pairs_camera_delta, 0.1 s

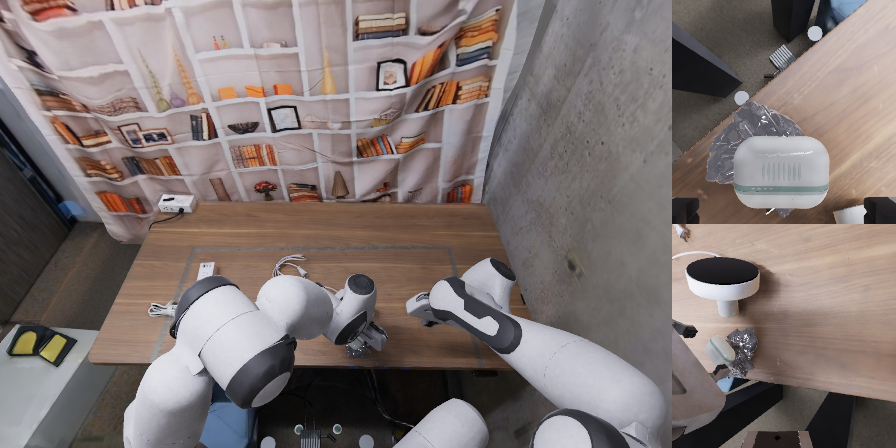R 256 274 995, -43 61 67, 90 28 32, 0. L 61 336 1107, -1 66 75, -76 -49 42, 78. Camera 1141, 0 -67 -74

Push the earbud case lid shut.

R: position x=+0 y=+0 z=+0 | L: position x=+8 y=-38 z=-25 rotation rx=-0.8 ry=-0.3 rz=+0.1 grip=-1
